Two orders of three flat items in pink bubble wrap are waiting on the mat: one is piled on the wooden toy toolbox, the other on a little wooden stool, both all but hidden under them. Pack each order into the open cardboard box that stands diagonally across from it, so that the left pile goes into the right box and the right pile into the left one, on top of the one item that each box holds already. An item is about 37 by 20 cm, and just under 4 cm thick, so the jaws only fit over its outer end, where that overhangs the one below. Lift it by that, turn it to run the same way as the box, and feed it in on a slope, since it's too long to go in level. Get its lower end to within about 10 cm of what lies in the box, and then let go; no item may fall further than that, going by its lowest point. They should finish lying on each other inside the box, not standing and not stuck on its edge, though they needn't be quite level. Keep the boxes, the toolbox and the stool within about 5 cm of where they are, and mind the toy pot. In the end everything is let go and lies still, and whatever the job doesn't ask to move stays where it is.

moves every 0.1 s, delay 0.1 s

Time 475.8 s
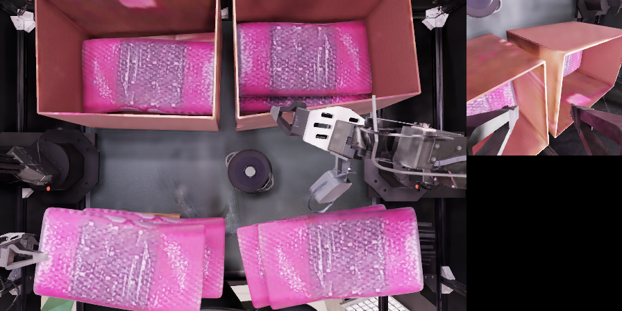C589 R523643271440575528578563498053 L404680198599500485500400497030

R499502500
hold
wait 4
R509502492501501499500 L508492502501499500490
R518504484502501498500 L517484503501497501490
R526503474502501498500 L525477506501496501490
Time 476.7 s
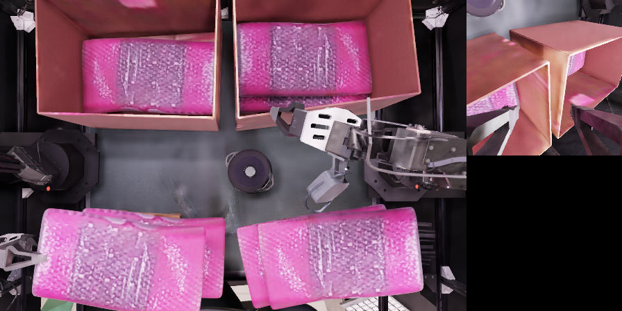C589 R524644270442576529579562497053 L404678198599501485501400497030

R530503470502501498500 L530475509501495501490
R528503475 L527478508501495500490
R529505476502501499500 L527477508501496501490
R530506476502502499500 L528476509501496501490
R532506474502502499500 L530473509500496501490
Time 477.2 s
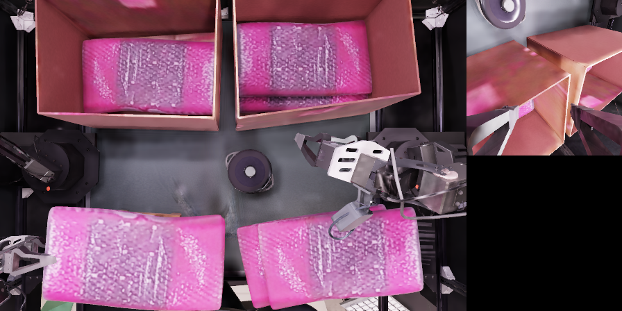C589 R536647259444577532580560497053 L415667201600504491503400494030

R523504481 L521481505
R523504483 L521480506499498501490
R525506483502501500500 L523477506499499502490
R529507478 L529471508498498502490
R520504484 L521479505498498501490
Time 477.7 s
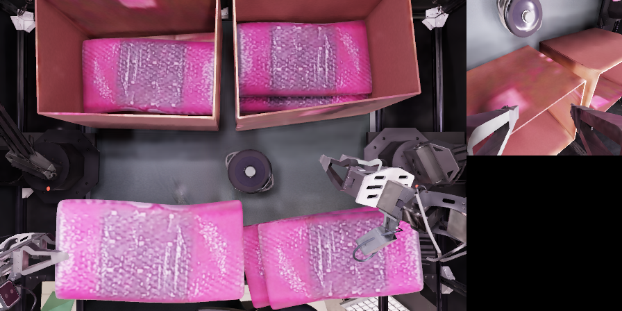C589 R547649249445576534580559497053 L426658206600507496507400493030

R519504487 L520479505498499502490
R522506488502501501500 L522476506499499502490
R526508482 L527471510498498503490
R517505486 L520479507
R517505489 L519477507498500501490
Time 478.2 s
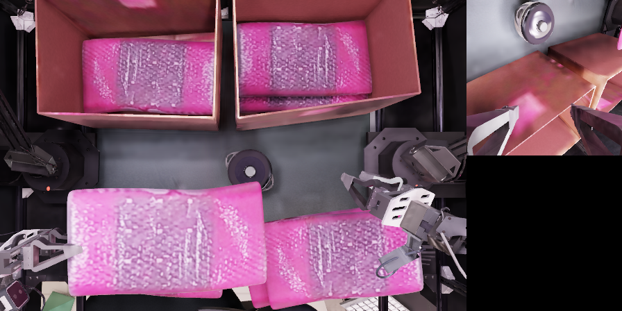C589 R557652241444575535580560499053 L436649212599512501512401494030

R519506489502500501500 L521475508499500501490
R524507484 L526470512498499502490
R526508482502498502500 L528469516498498502490
R527508483502498503500 L527469517498499502490
R523507486502498503500 L522472515497500502490
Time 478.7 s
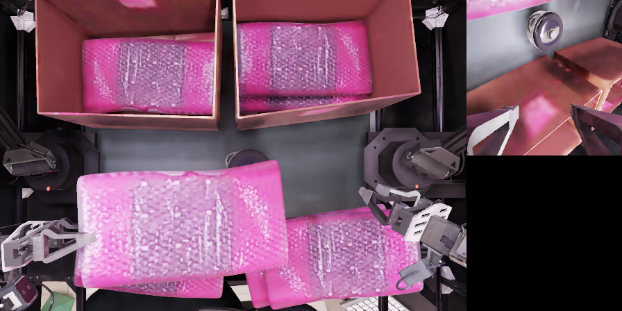C589 R567655235442574535579561501053 L446640220599516504516402494030

R524507486502498503500 L521472515497500501490
R527508486502498504500 L522471516498500501490
R523507487502498503500 L519475513
R524508487502497504500 L519474516497499500490
R528509486502498505500 L520472517497499500490
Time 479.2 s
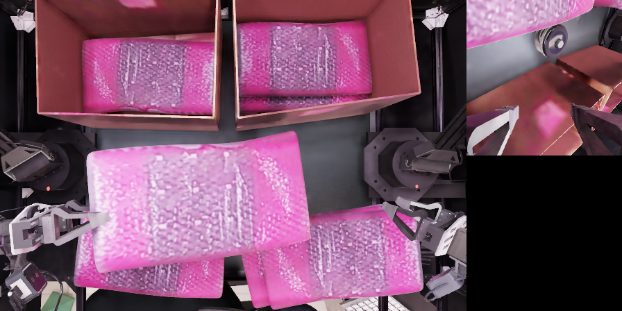C589 R578658229437571532576565504053 L454631229598520508521402496030

R524508487502496505500 L517477513
R526508487502496506500 L518478515498499500490
R529510488502497507500 L519477515
R526508488502496506500 L517479513498500499490
R527509488502495508500 L517479517497498499490
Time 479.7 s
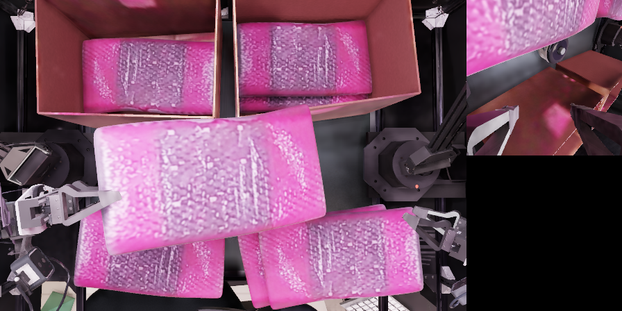C589 R590662223430566528570571508053 L461624239597523512524403496030

R530511488500496510500 L518479516497499499490
R530510488500494510500 L518479516497500499490
R531512488500493512500 L518480521497499498490
R531514488499493514500 L519480521497499498490
R529514490499493514500 L518481518496499497490
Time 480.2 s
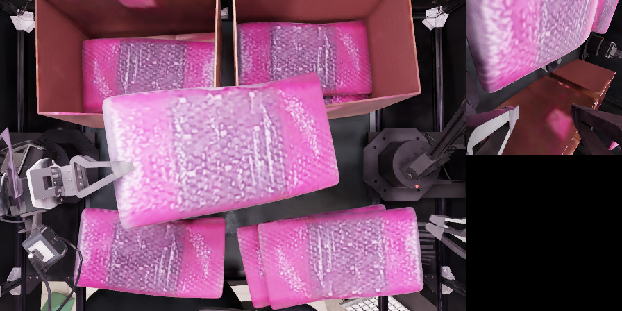C589 R602667217420556521559580512053 L467620249595527516528404497030

R525516490497493515500 L519481523496498497490
R523519489495493518500 L522480527496499497490
R516515492497494514500 L517481521497499496490
R510515492497494514500 L517481524496498496490
R506517491495494515500 L520481524497500496490
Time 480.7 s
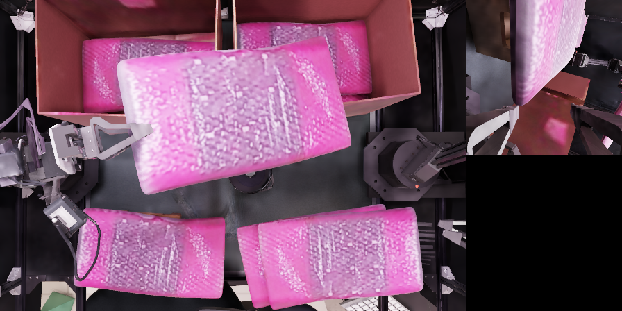C589 R613675212408538510539591513053 L473618262593531521532405499030

R504514491495494513500 L518482523497500495490
R502514491494493514500 L519483529496499494490
R498514491493494515500 L521482529496500494490
R498513491494494514500 L520484529496499494490
R497511492495494513500 L520485531497499494490
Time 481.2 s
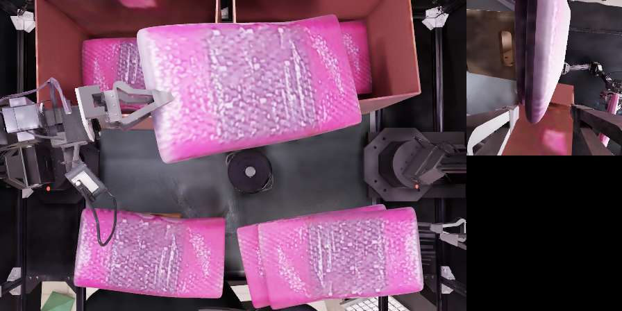C589 R614683208402521499520598508053 L480618274592534521535406500030

R495510493495494512500 L523486532497500494490
R495509493495495512500 L524487533497500494490
R495506494495495510500 L525492534497501495490
R495504495496496508500 L525494532497502495490
R495504495496496508500 L526498532496503496490
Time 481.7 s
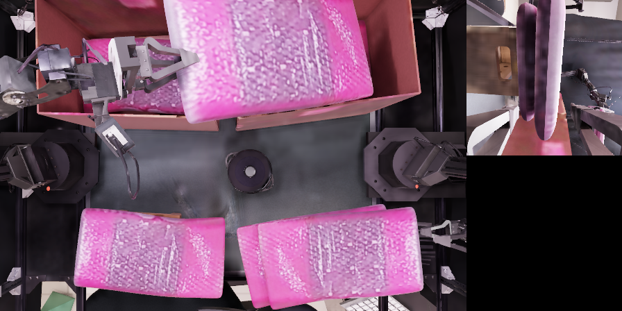C589 R612688205401505491505600502053 L490622289591537519538407500030

R496501497497497506500 L518492521496501495490
R497499499498499504500 L518496519496501495490
R498497501 L521499518497503496490
R498497501 L525506522496504498490
R498496501 L517498518497502497490
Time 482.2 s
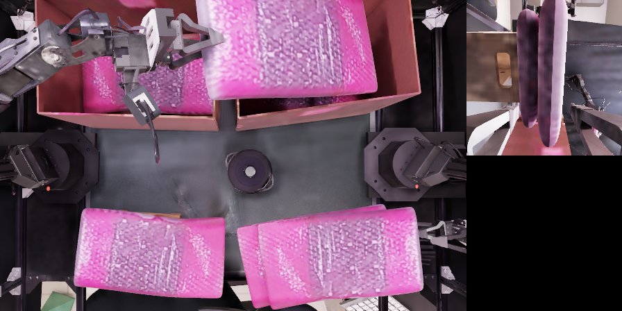C589 R612689204401501489501600501053 L498629297590542513542409500030

R498496501 L517499516497502497490
R498497501 L521503515497502498490
R498497501 L525509516497503499490
R499498500 L518501512498502497490
L518500511498501497490
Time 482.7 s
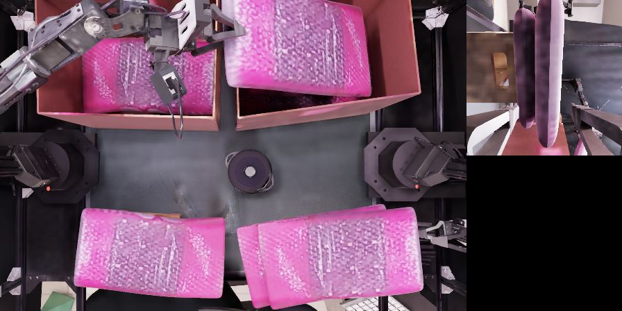C589 R612688204401499489499600500053 L506641304587550505550413500030

L521503511498501497490
L524510511498502499490
L518500508498501497490
L516496507499500496490
L516494507500500496490
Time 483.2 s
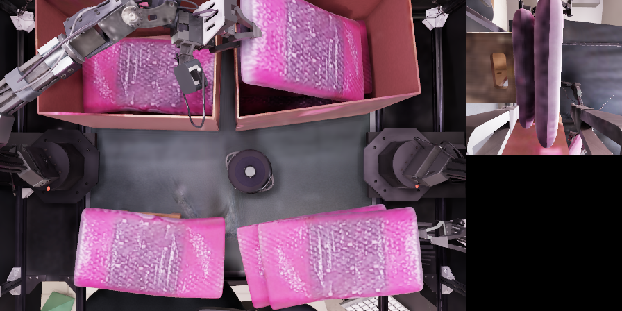C589 R612688204401499489499600500053 L513651307583555501555417499030

L517495506500500496490
L516494504500500495490
L512487502500500494490
L511485501499499494490
L511483502499499494490
